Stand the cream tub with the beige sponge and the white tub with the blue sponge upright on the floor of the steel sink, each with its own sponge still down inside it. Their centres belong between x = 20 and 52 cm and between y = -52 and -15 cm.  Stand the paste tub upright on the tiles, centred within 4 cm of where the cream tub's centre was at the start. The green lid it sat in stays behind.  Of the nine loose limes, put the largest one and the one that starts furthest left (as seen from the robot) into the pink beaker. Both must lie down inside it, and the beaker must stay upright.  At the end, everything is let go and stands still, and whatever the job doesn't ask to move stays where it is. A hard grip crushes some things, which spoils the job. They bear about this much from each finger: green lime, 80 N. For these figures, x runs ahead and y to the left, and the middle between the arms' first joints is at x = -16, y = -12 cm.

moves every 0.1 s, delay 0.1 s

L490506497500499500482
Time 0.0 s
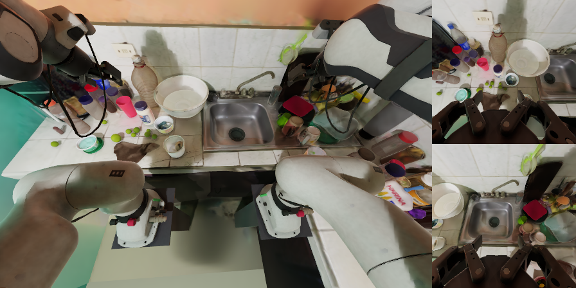C558 R584580366496588547600501507088e578532215 L407580358500588548600497506088e430532208

L480511493499498500482
L460522489497495499482
L442530486496493499500
L428537486495491499500
L422541488494490500500
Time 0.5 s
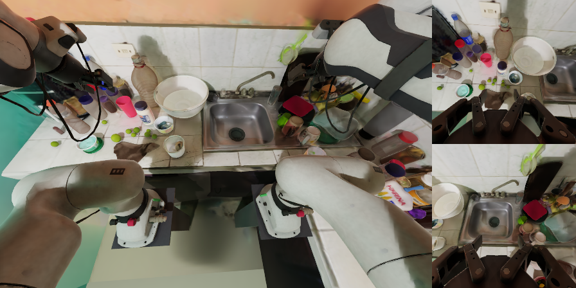C558 R584580366496588547600501507088e578532215 L398586354500589545599494512070e432531209

L420544491493490500500
L419545493492490500500
L418546495491490500500
L416545496491490500500
L414543498490490500500
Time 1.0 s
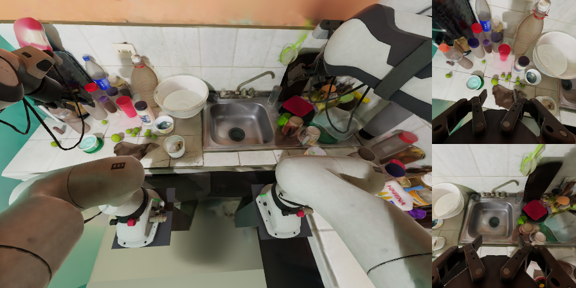C558 R584580366496588547600501507088e578532215 L370602350497592540596491527070e432520221

L413543498490490500500
L412544499489489500500
L413544500489488499500
L415545504489488498500
L416546507489488498500
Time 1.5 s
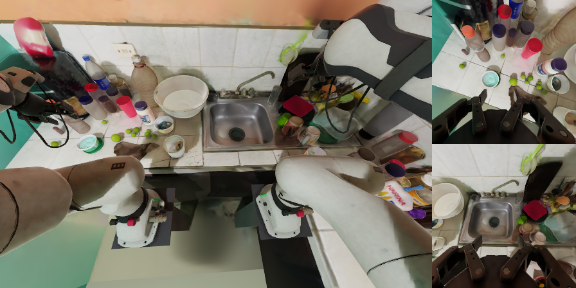C558 R584580366496588547600501507088e578532215 L339620346495596529589491545070e418508251

L416547508489488498500
L415548508489488499500
L414550508489488500500
L414551508488488500500
L416554508488489499500
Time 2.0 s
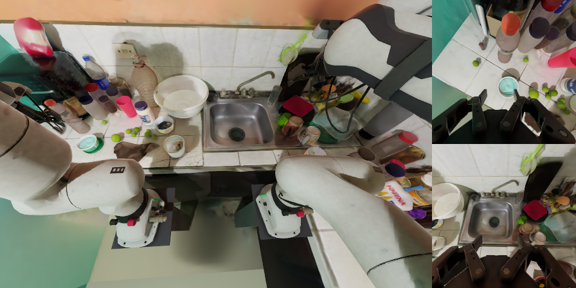C558 R584580366496588547600501507088e578532215 L314635346495598520580492560070e406509284

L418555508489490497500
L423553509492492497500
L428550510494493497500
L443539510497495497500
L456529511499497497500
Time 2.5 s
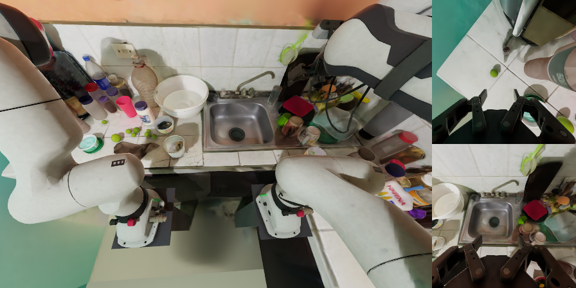C558 R584580366496588547600501507088e578532215 L287655346494600506571500570070e392527315

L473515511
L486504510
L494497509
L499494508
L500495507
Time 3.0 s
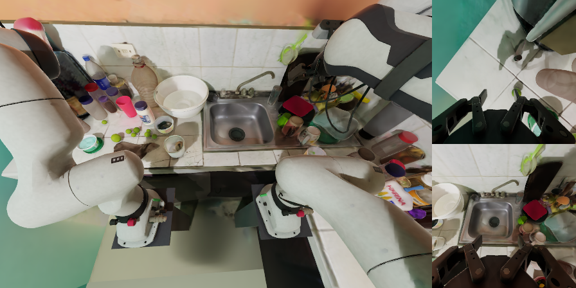C558 R584580366496588547600501507088e578532215 L278662348495600504571501571070e384537320

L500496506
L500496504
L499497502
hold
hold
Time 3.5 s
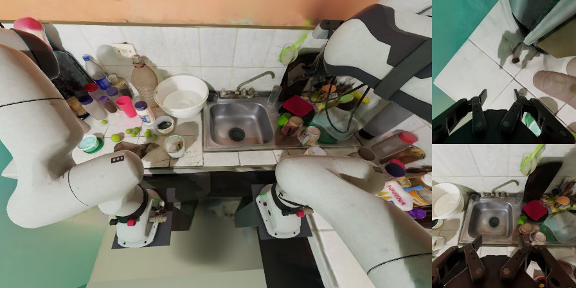C558 R584580366496588547600501507088e578532215 L278660349496600506570498572070e383537319

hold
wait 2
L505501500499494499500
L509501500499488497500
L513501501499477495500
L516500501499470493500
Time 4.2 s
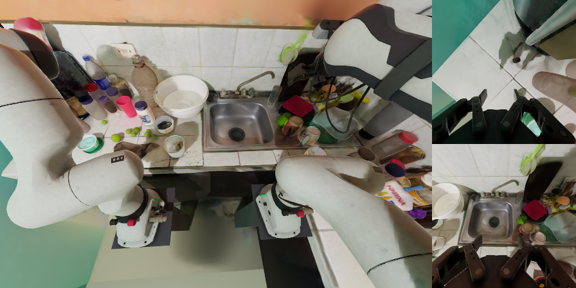C558 R584580366496588547600501507088e578532215 L280661349498600506564496577070e383537319

L516499501498465492500
L515498500497463492500
L513499500497461492500
L512501499497461492500
L511503498497460492500
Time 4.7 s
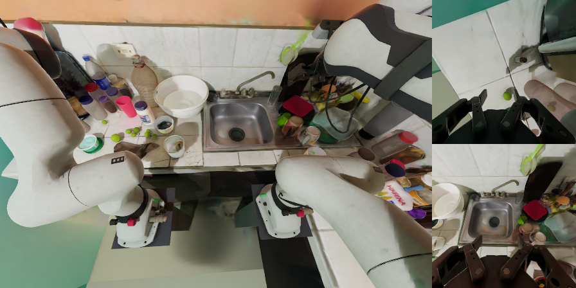C558 R584580366496588547600501507088e578532215 L287660350508599507522491597070e384537320

L511504498496460491500
L511504498496460491500
L511504499496460491500
L511504500496462492500
L512504500496463492500
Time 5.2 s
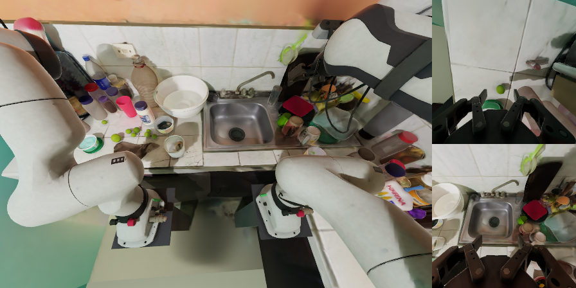C558 R584580366496588547600501507088e578532215 L292660351516598512470493595070e384537320

L511504499496470493500
L511504498496476495500
L508504496497485497500
L506504494497492499500
L505504493497496500500
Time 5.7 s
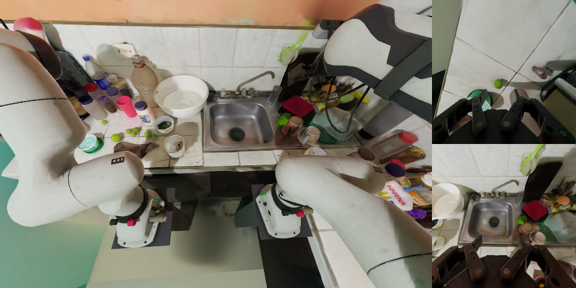C558 R584580366496588547600501507088e578532215 L295660353520597517441498581070e384537321

L504504493497497500500
L504504493497498500500
L503504493497498500500
L503503494
L502503496
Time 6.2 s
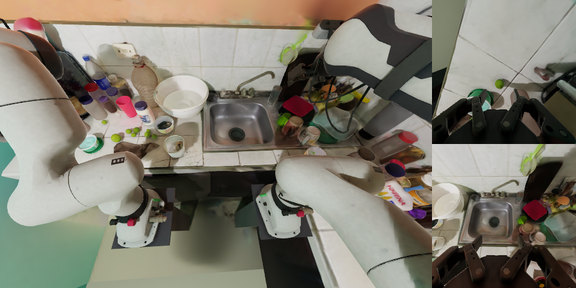C558 R584580366496588547600501507088e578532215 L296660352520597516439500579070e385537321

L501502498
hold
hold
L498500500
L498500500
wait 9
L502511502
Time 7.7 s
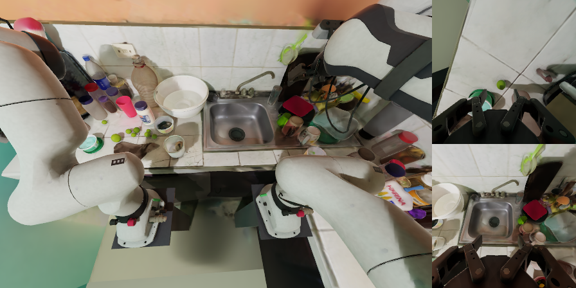C558 R584580366496588547600501507088e578532215 L296661352520597515438501579070e386538322

L504522503
L506532504
L508539504
L507534503
L505525502
L503513501
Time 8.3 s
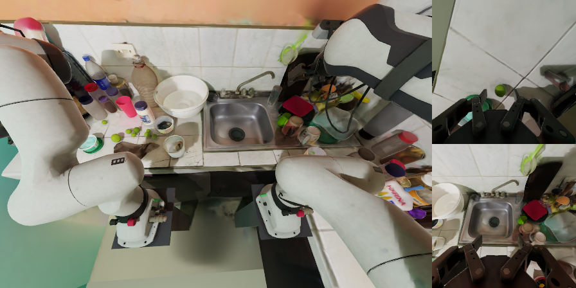C558 R584580366496588547600500507088e578532215 L299673353519597513437502578070e384542324

L501503502503502501500
L500498502503502501500
L500497502503502500500
L502498502503502500464
L502499502503502500464
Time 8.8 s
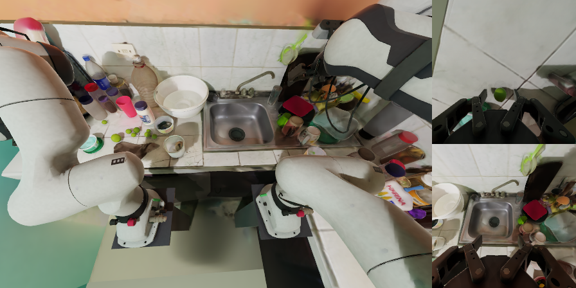C558 R584580366496588547600500507088e578532215 L298674353519597513437501578070e384544325

L503499502502502499465
L503499501502501499480
L503498501
L503498501
L502484499501500500466
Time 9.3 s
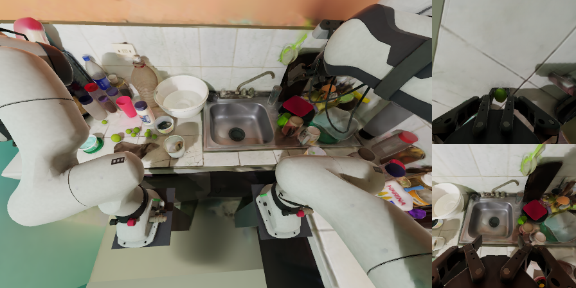C558 R584580366496588547600500507088e578532215 L298675353519597514438500579034e384543325

L502471497501500500466
L513449491501504500467
L526430484500509501469
L542416478499516501469
L554409477499520502469
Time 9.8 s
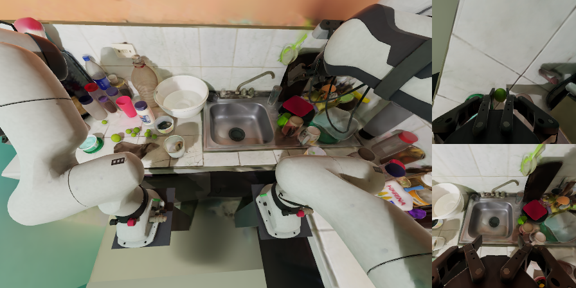C558 R584580366496588547600500507088e578532215 L298664352517597515442498581031e387536321

L566411488499526502490
L573417499500530503490
L577429517500532504490
L577439530500533504490
L573452542500533505490
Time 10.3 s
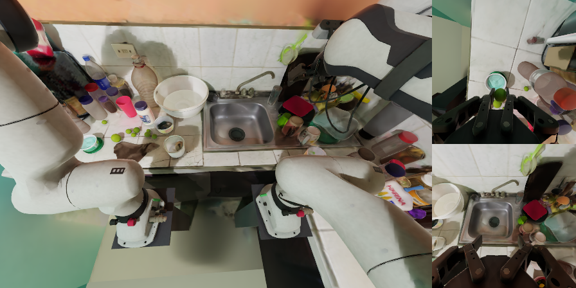C558 R584580366496588547600500507088e578532215 L320631355515599508478495597031e405514302

L567461549499532506490
L561474555498533508490
L557484560497534509490
L550499563497534510490
L543509567498534511490
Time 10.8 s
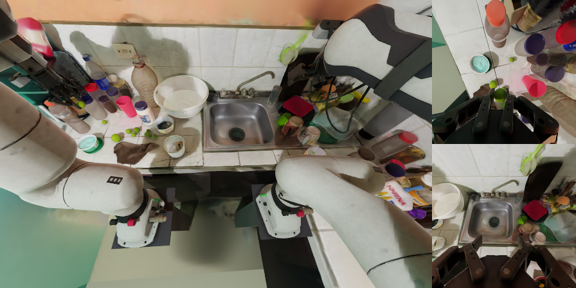C558 R584580366496588547600500507088e578532215 L347621379512599505522493597031e413509295

L532522568497531511490
L524533570496528511490
L517542569496522510490
L515547569496518508490
L509542558497512506490
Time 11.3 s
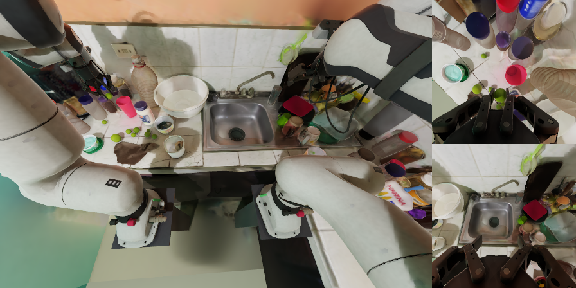C558 R584580366496588547600500507088e578532215 L362629400504600502552496585031e418513306

L504534547498509505490
L496520531499505503490
L493507518500502502490
L491499510
L492496507
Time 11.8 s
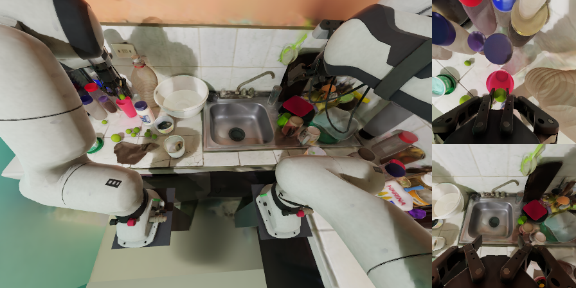C558 R584580366496588547600500507088e578532215 L366641413500600500560500580031e420522320

L494497506
L496498505
L498499505
L499500503
L499502502
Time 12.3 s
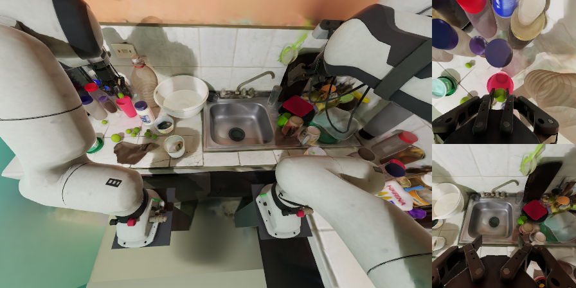C558 R584580366496588547600500507088e578532215 L364639414500600501560499580031e420522320

L499503500
L500503500
hold
hold
hold
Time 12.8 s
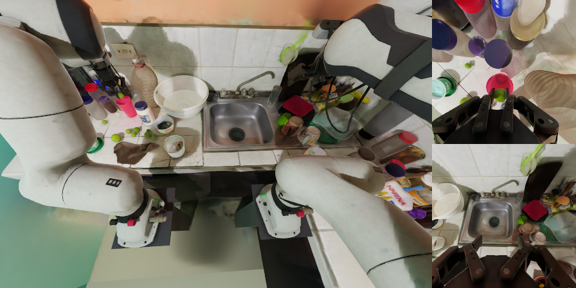C558 R584580366496588547600500507088e578532215 L364640415500600500560500580031e420523321

hold
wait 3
L500511499
L499523499
L499535498
L498544499
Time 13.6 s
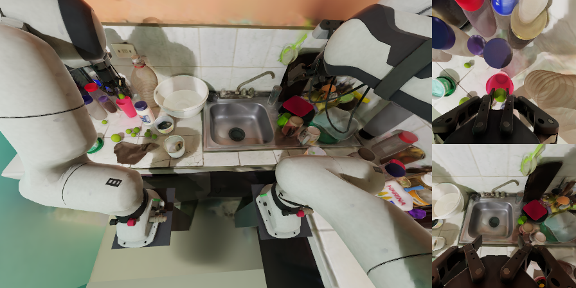C558 R584580366496588547600500507088e578532215 L364642414501600500560500580031e420524322

L497540500
L497532500
L498519500
L499507501
hold
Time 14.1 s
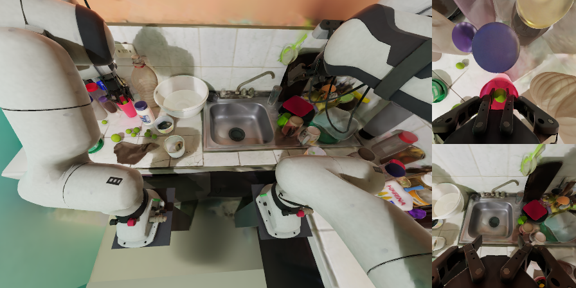C558 R584580366496588547600500507088e578532215 L364654414501600498560501580031e419529327

L500499502
L500499502502501501514
L500499502502501501508
L501499500501500501508
L501500499501500500505
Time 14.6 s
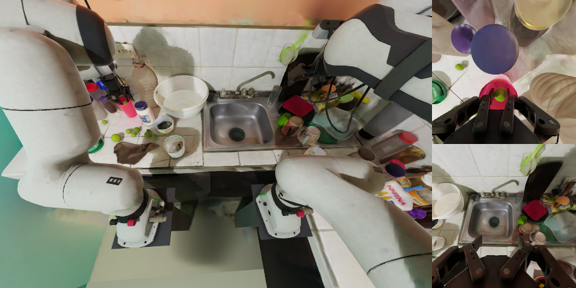C558 R584580366496588547600500507088e578532215 L363654415500600499560500580040e419529327

L501500497
L501500497
L501499497
L502499497
L502498498
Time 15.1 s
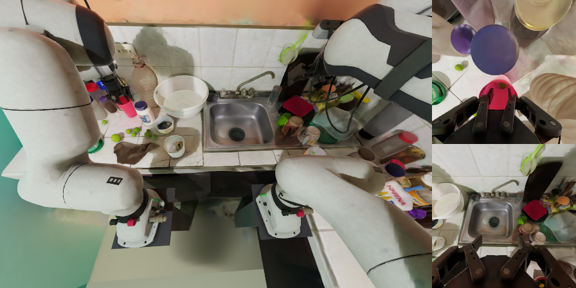C558 R584580366496588547600500507088e578532215 L363655415500600500560500580039e419529327

L502498498
L501497499
L501498499
hold
hold
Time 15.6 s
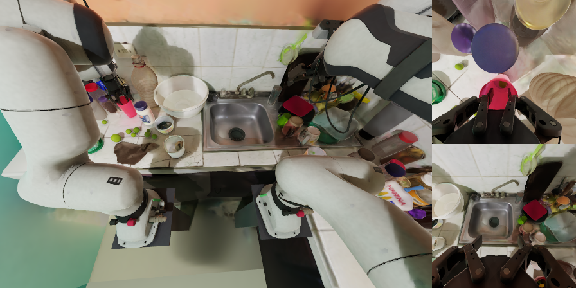C558 R584580366496588547600500507088e578532215 L364654414500600500560500580039e419528327

hold
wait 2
L499487500500502501500
L499474500500503501500
L498455494500507501500
L497441486498512501500
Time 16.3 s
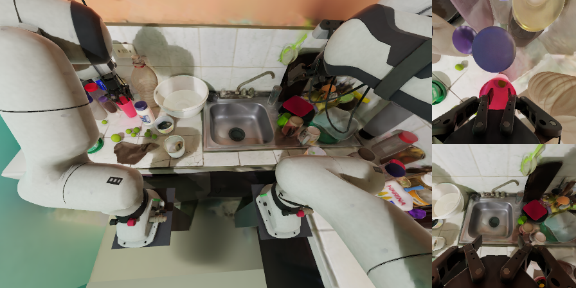C558 R584580366496588547600500507088e578532215 L364652415500600502562498579039e419526324

L495447461497519501533
L493460439497525501533
L493488417497527501533
L495509405497528500520
L496528405499528500507
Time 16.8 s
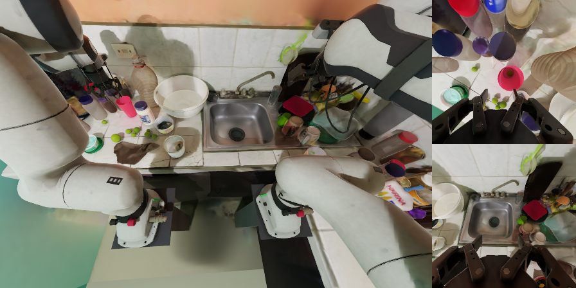C558 R584580366496588547600500507088e578532215 L361637401500600501580499559069e417516311

L497539408499528501500
L499543417500524501500
L500543425500520502500
L500533442500514502500
L499524457499509502500
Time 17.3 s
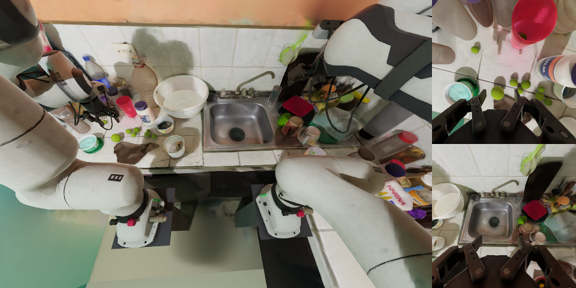C558 R584580366496588547600500507088e578532215 L361654369501600500595499532072e414510297

L497510477500505502500
L495500491500503502500
L493495498
L493493501
L493493501
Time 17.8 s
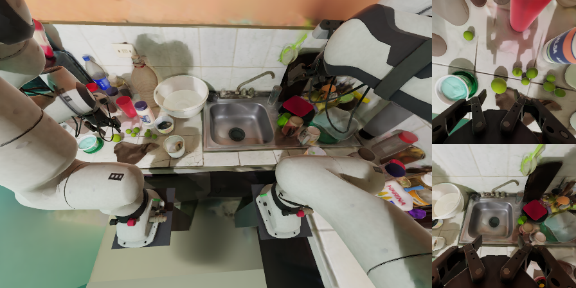C558 R584580366496588547600500507088e578532215 L362660360501600500596499526072e414509296

L493493500
L493494500
L495496500
L498498500
hold
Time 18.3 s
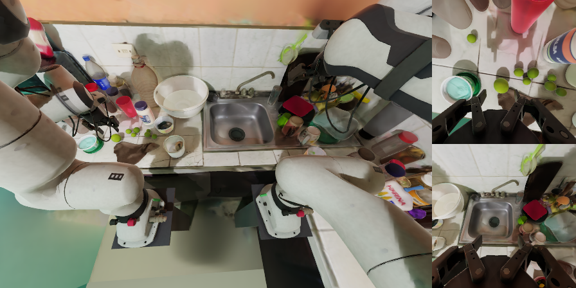C558 R584580366496588547600500507088e578532215 L360658360500600500597500525072e414509295

hold
hold
L501513500
L501525500
L501538499
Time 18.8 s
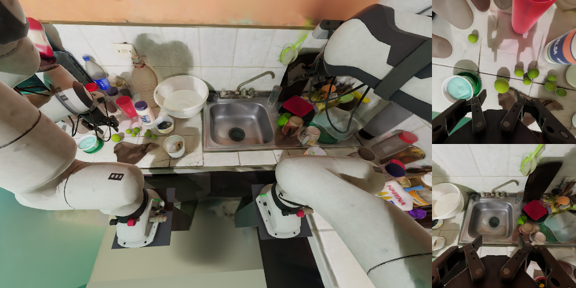C558 R584580366496588547600500507088e578532215 L360658360499600500597500525072e413509296

L499549500
L496547500
L494541499
L493529501
L493518504
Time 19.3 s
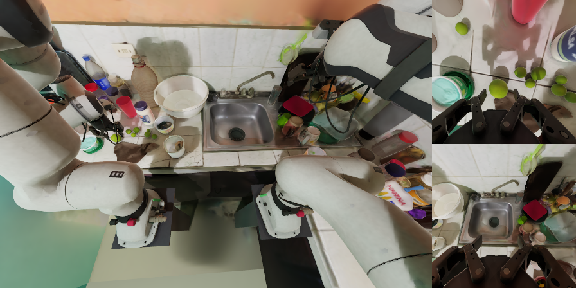C558 R584580366496588547600500507088e578532215 L362669359500600499597501526072e413513304

L493511506
L494509506
L495510505501500499480
L495511504500500499480
L496510502500500500480
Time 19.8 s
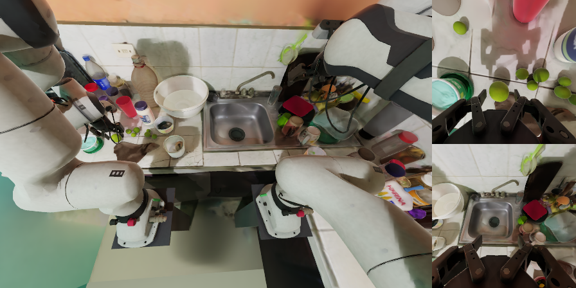C558 R584580366496588547600500507088e578532215 L361670360500600500597500526064e412514307

L497508501
L499504501
L500502501
L500488502500499500460
L500475502500498500460
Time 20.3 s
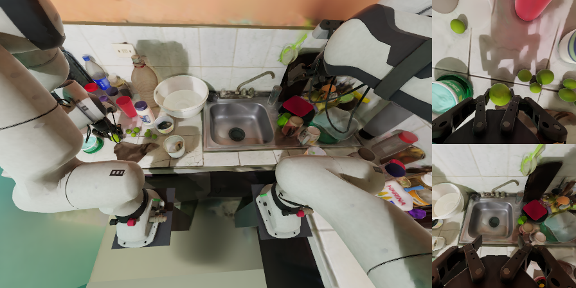C558 R584580366496588547600500507088e578532215 L360673360500600500597500526052e412515308

L501452506500494500460
L505432509499489499460
L510414517500483498460
L514405522501478498460
L515410533501474499490
